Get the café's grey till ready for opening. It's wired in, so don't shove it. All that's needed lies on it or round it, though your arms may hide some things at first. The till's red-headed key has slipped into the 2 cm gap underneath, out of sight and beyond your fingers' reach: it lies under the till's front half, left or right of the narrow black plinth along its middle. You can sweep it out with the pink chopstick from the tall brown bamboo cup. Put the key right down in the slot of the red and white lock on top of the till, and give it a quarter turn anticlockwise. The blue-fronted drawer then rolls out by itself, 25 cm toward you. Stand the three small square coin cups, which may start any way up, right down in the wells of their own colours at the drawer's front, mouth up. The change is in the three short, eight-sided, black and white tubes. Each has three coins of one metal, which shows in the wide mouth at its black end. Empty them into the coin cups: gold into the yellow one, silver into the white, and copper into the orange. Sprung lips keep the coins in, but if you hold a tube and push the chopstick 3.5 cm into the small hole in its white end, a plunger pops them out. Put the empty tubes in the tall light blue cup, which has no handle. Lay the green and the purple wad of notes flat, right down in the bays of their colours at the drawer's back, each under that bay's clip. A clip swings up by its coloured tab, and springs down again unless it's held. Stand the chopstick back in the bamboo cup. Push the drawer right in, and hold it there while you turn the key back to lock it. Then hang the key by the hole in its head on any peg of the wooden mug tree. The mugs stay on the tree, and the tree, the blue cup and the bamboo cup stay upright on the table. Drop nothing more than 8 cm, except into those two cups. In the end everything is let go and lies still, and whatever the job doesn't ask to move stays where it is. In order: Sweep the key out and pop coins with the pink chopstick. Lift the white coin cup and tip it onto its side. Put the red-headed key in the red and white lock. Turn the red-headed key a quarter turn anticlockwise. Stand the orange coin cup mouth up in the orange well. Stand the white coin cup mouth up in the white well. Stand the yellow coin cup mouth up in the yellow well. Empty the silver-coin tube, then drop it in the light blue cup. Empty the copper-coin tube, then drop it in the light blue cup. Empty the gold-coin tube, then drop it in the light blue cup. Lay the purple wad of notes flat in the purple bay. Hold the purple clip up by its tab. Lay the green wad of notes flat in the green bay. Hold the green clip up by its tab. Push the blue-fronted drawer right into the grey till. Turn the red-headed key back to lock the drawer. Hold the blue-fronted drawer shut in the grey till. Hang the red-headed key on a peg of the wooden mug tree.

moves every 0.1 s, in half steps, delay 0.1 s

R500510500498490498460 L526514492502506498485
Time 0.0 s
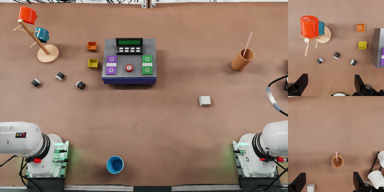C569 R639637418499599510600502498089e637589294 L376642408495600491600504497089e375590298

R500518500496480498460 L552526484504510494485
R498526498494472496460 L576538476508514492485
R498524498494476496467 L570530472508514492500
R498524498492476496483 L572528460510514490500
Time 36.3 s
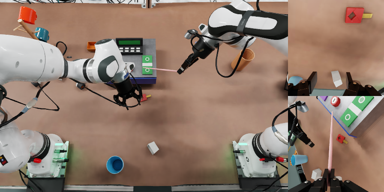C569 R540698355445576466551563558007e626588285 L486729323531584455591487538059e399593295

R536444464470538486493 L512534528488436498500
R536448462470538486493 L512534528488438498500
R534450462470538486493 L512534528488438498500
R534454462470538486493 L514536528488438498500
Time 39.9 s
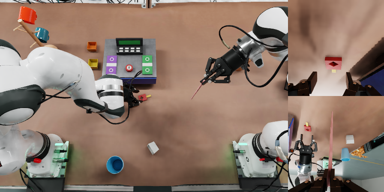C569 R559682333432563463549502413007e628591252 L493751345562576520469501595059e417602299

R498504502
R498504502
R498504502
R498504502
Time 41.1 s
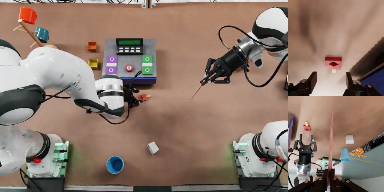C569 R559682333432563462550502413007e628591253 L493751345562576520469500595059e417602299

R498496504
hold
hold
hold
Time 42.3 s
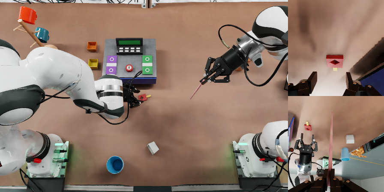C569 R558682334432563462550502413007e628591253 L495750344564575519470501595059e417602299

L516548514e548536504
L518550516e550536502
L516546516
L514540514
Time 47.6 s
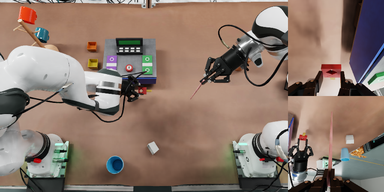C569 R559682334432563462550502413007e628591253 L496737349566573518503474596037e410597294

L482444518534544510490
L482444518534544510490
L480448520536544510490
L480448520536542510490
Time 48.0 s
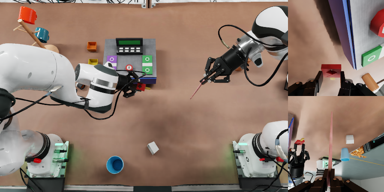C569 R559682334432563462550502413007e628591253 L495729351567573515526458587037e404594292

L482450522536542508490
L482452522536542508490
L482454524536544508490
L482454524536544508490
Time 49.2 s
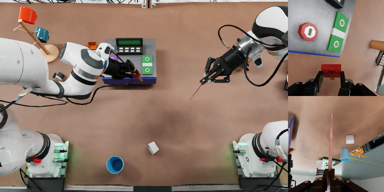C569 R559682334432563462550502413007e628591253 L487713361570571511568430522037e390589289

L488470526536542504490
L486472526536544504490
L486474526538544504490
L486476528538542504490
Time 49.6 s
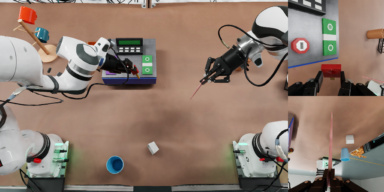C569 R559682334432563462550502413007e628591253 L485710364571570509570429494037e388589289

L488478528538542504490
L488478528538542504490
L490480530538542504490
L490480532538542504490
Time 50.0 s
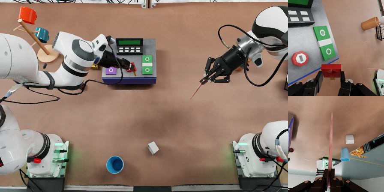C569 R559682334432563462550502413007e628591253 L483708367572569508567434466037e386588289

L492482532538542504490
L492482534538540504490
L494484534538540504490
L494486534540540502490
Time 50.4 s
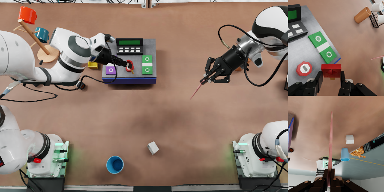C569 R559682334432563462550502413007e628591253 L480707370573568506557443441037e385588290

L496488534540540502490
L494492534540540504490
L496496534538540504490
L496498534538540504490
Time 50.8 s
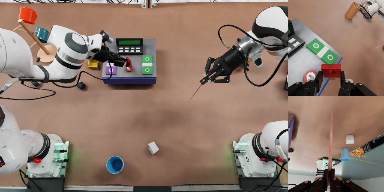C569 R559682334432563462550502413007e628591253 L479705372575566504543457420037e384588290

L496504536540540504490
L496508536540540504490
L498514536540540506490
L500518536538540506490
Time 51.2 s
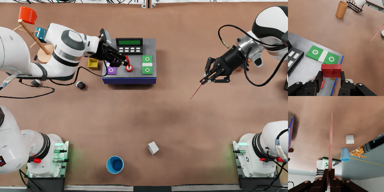C569 R559682334432563462550502413007e628591253 L477704374577564503525475406037e384589291

L502526536538538506490
L502534536536538506490
L504540534528530508490
L506544534520520508490
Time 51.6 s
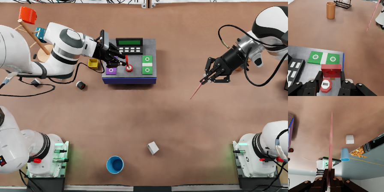C569 R559682334432563462550502413007e628591253 L476706375577563501506494400037e385589292

L508542532512512506490
L510540530506506506490
L512534532
L512532532
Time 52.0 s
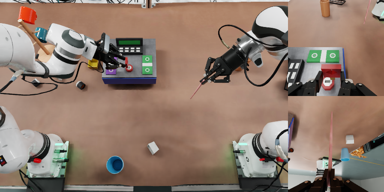C569 R559682334432563462550502413007e628591253 L475710375576565499499500400037e387590294

L512532532
L512532530
L512526530
L512522530
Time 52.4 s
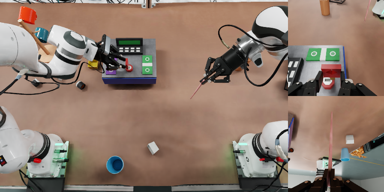C569 R559682334432563462550502413007e628591253 L475713375576565499499500400037e389590296

L512516530
L512514530
L512514530
L510514528
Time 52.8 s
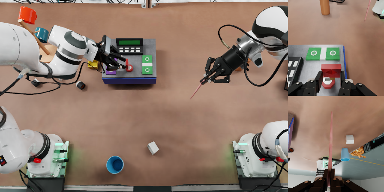C569 R559682334432563462550502413007e628591253 L475713376576565499499500400037e390591296

L510514526
L506512518
L504508510
hold
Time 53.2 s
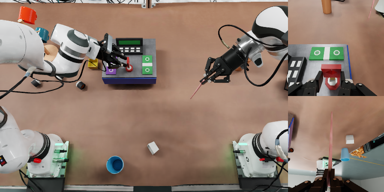C569 R559682334432563462550502413007e628591253 L477715379575566500499501400037e393592298

L500496498
L500494494
L498492494
L498492494
L498494494
L500494494
L500494494
L500494494
L500494494
L500494494
L498494494
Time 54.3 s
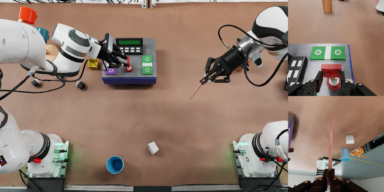C569 R559682334432563462550502413007e628591253 L477716380575566500499501400037e394592299

L498496494
L498498494
L498500494
hold
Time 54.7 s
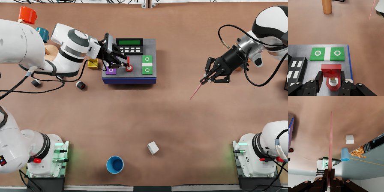C569 R559682334432563462550502413007e628591253 L477715379576566500499501400037e393592299

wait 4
L500506502
L500508502
L500512502
L502516502
L502518504
L504522504
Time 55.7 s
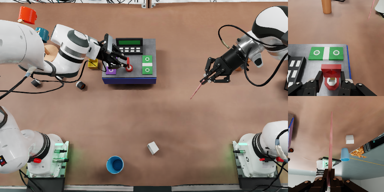C569 R559682334432563462550502413007e628591253 L477715378576566499499500400037e393592298

L504524506
L504528506
L504534508
L506540510
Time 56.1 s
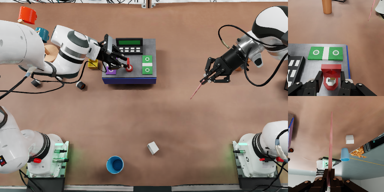C569 R559682334432563462550502413007e628591253 L477715378576565500500499400037e393592298

L506544510
L508546510
L506548510
L506552510
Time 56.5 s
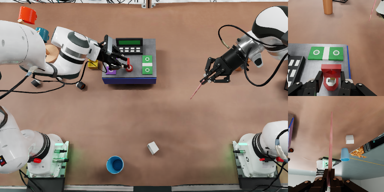C569 R559682334432563462550502413007e628591253 L477716378577564501501499400037e393592299

L506558510502504504490
L506560510502504504490
L504560510502504506490
L504560508502506508490
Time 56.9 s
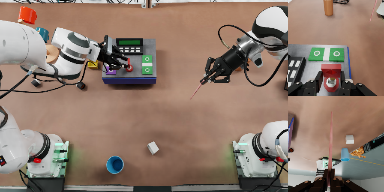C569 R559682334432563462550502413007e628591253 L477716378578563501502500400037e394592299

L502560508502506508490
L502560508502506508490
L502560508502506508490
L502560508502506508490
L502560508502506508490
L502560508502506508490
L502552508500506508490
L500544508500506508490
L498536508500506508490
L496528508500506508490
L496520508500506508490
L494512506500506508490
L492506506500506508490
L492498506500504508490
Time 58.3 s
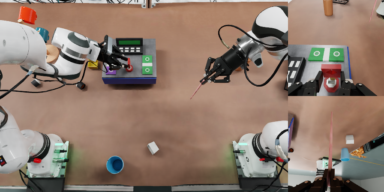C569 R559682334432563462550502413007e628591253 L477716378577563501501500400037e394592299

L492500506502504506490
L494500506502504506490
L496502506502504506490
L496502504502504506490
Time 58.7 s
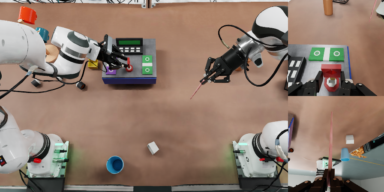C569 R559682334432563462550502413007e628591253 L477716378577564501501500400037e393592299

L496502504502504506490
L496502504502504506490
L498506506
L500508506
L500512504
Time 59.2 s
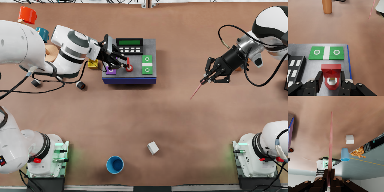C569 R559682334432563462550502413007e628591253 L477716379576565500500500400037e393592299

L500516504
L500520504
L500524504
L500530504
L500536504
L500540504
L500544504
L502546504
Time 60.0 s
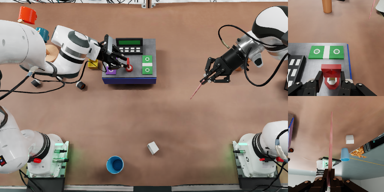C569 R559682334432563462550502413007e628591253 L476716378575566500500500400037e394592299

L502552504
L502558504
L502562504
L502556502
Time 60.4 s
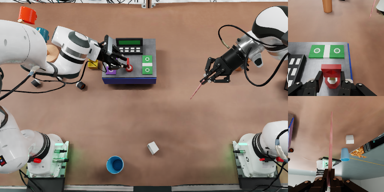C569 R559682334432563462550502413007e628591253 L476718379575566500500501400037e394593299

L504550502
L504540502
L506534502
L506532502
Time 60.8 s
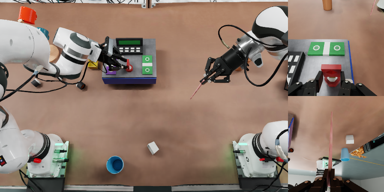C569 R559682334432563462550502413007e628591253 L476720379575566500500500400037e396593301

L506532502
L506528502
L506520502
L502518502
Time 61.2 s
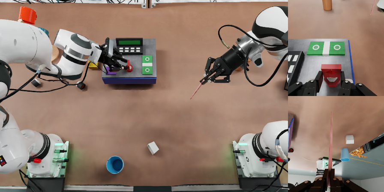C569 R559682334432563462550502413007e628591253 L476722379576565500500501400037e397594301

L502518500
L502518502
L502518502500500500522
L502518502500500502522
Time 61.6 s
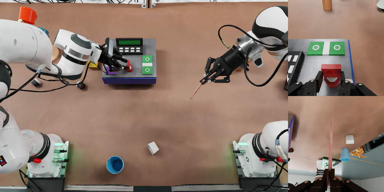C569 R559682334432563462550502413007e628591253 L476722379576565500500501400037e397594302

L500518502500500502522
L502516502500500502515
L504504506
L504490510
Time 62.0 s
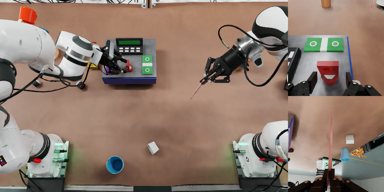C569 R559682334432563462550502413007e628591253 L476726378575567499499500400059e399595303

L502486510
L498486506
L496490502
L496492496
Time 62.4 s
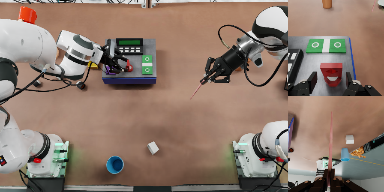C569 R559682334432563462550502413007e628591253 L477725380575566500499501400059e400595303

L498494494
L500494494
L504488494500500514500
L506482494500500532500
L512476494498500546500
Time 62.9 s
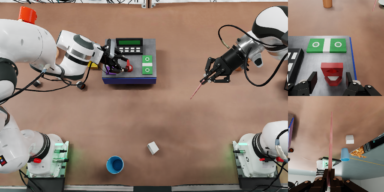C569 R559682334432563462550502413007e628591253 L477726380573568500500501400059e399595303

L518468494498500552500
L518472496500498552500
L510484498502498552500
L500496500502498554500
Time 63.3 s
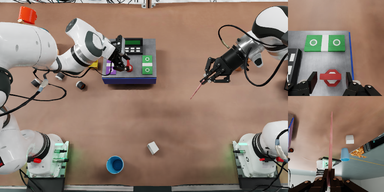C569 R559682334432563462550502413007e628591253 L479722379553585499499499400059e399594299

L492502502502498554500
L490506506502498556500
L490512506500498558500
L490516512500498560500
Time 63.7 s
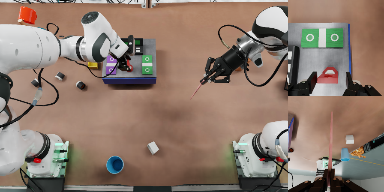C569 R559682334432563462550502413007e628591253 L479720377530596499499499400059e401594297

L492522518502498562500
L494522524504498546500
L494522524506498532500
L490520524506498522500
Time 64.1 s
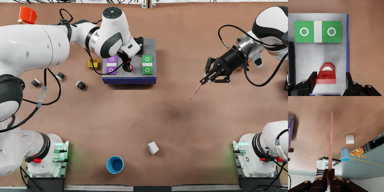C569 R559682334432563462550502413007e628591253 L480720376508600497499497400059e407596297

L484514522506498516500
L482508520506498514500
L484504516506498514500
L490504512504500512500
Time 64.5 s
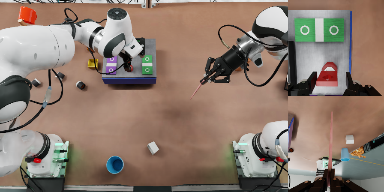C569 R559682334432563462550502413007e628591253 L479722378504600498500498400059e410598297

L498506508502500508500
L502506506
L500506504
hold
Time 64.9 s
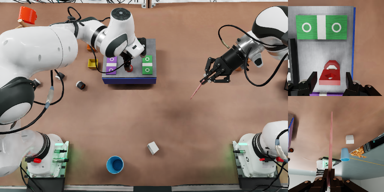C569 R559682334432563462550502413007e628591253 L478722379500600500500500400059e411598297

hold
L498496498
L498496498
L498496496
L500496496
L500496496
L500496496
L500496496
L500496496
L500496496
L500496496
L500496496
L500496496
L498498496
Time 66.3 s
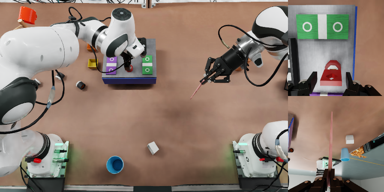C569 R559682334432563462550502413007e628591253 L478723379499600500500500400059e412599297

hold
hold
L498502498500500500460
L498502498500500500460
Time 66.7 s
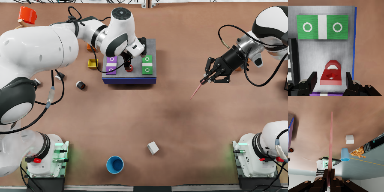C569 R559682334432563462550502413007e628591253 L478722379500600500500500400059e412599297

L498502498500500500460
L498502498500500500460
L498502498500500500462
L498502498500500500462
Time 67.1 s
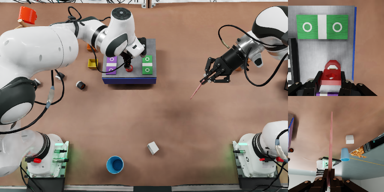C569 R559682334432563462550502413007e628591253 L478722379500600500500500400039e412599297

L500502498500500500462
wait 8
L500502500500452500490
L500502500500406500490
L500502498500372500490
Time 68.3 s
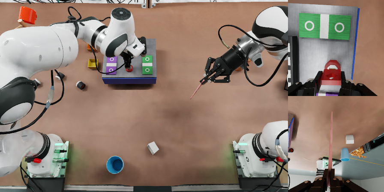C569 R559682334432563462550502413007e628591253 L478722379500600500512500401039e412598297

L500502498500356500490
L500502500498350498490
L500504500498346498490e518508492
L500506500496346498490e520508494
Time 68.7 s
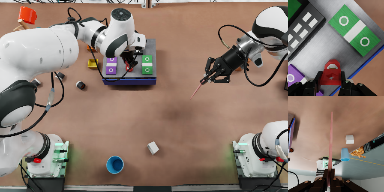C569 R559682334432563462550502413007e628591253 L478722379500600502576501434039e412598295

L500506500496342498490
L500506500494388498490
L500506500494434500490
L500506500496470500490
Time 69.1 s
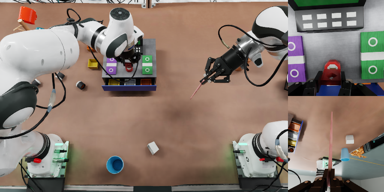C569 R559682334432563462550502413007e628591253 L478722379500600502600500497039e413599295

L502506500496486502490
L502506500496490502490
L502506498496492502490
L502506498496492502490
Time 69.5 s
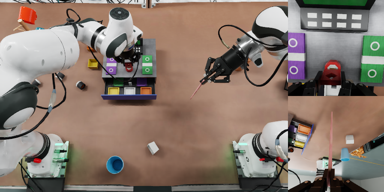C569 R559682334432563462550502413007e628591253 L478722379501600502600499503039e413599294

L502506498496492502490
L502506498496492502490
L502506498496492502490
L502506498496492502490
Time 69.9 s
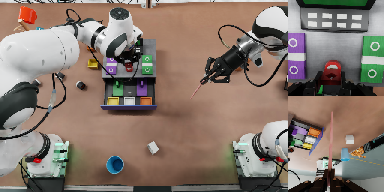C569 R559682334432563462550502413007e628591253 L478722379501600502600499503039e413599294

L502506498496492502490
L502506498496492502490
L502506498496492502490
L502506498496492502490
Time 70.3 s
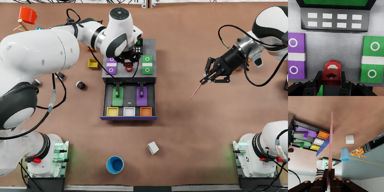C569 R559682334432563462550502413007e628591253 L478722379501600502600499504039e413599294

L502506498496492502490
L502506498496492502490
L502506498496494502490
L502506498496494502490
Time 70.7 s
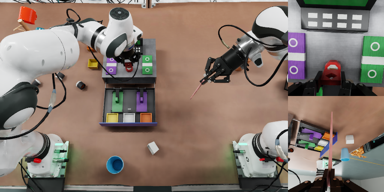C569 R559682334432563462550502413007e628591253 L478722379501600502600499504039e413599294

L502506498496494502521
L502506498496494502521
L502506498496494502521
L504504502496494500514
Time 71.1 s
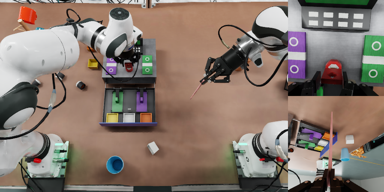C569 R559682334432563462550502413007e628591253 L477722378500600501600500505052e413599294

L512500510
L512500514
L512500514
L510500512
